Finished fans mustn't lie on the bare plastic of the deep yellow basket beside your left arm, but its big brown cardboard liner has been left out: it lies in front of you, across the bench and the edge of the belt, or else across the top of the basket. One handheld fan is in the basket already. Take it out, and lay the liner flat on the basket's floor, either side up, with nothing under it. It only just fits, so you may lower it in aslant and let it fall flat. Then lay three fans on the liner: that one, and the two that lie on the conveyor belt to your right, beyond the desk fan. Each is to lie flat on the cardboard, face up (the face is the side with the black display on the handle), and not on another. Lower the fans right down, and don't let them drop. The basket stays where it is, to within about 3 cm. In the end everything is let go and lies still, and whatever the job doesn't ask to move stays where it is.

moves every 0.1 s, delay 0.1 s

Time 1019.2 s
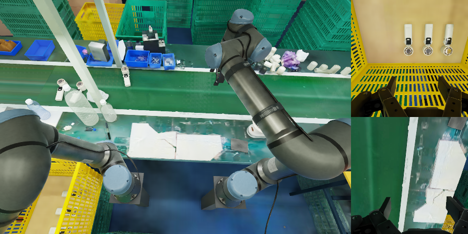C560 R552665402487599499510500400088 L324744243519598500503500600074

L501435522499500510505
L501438521499500510509
L500440520500500510505
L500452516500500508507
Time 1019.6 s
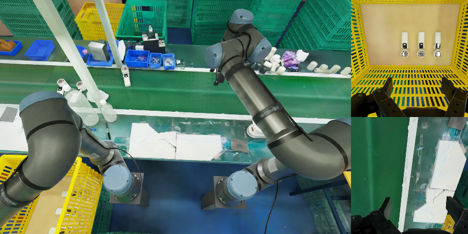C560 R552665402487599499510500400088 L325719251506600500503500600085

L500461512500500506500
L500481506500500503500
L499490503
hold
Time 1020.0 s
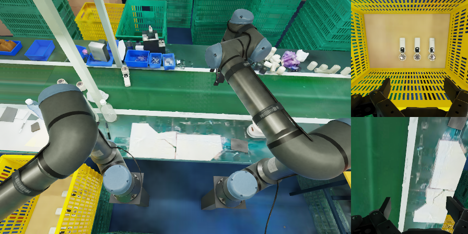C560 R552665402487599499510500400088 L325710254500600500503500600087

hold
hold
hold
hold
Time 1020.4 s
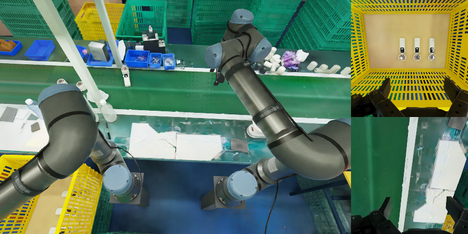C560 R552665402487599499510500400088 L325710254500600501503499600087

hold
hold
hold
hold
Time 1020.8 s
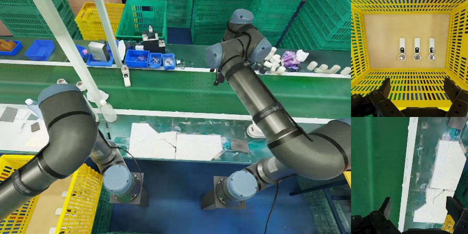C560 R552665402487599499510500400088 L325709254500600501503499600087

hold
hold
hold
hold
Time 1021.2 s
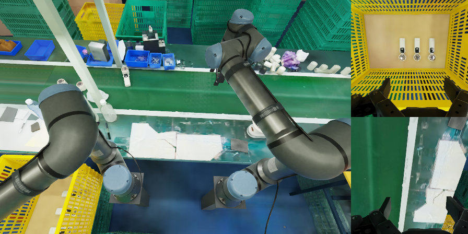C560 R552665402487599499510500400088 L325709254500600501503499600087

done
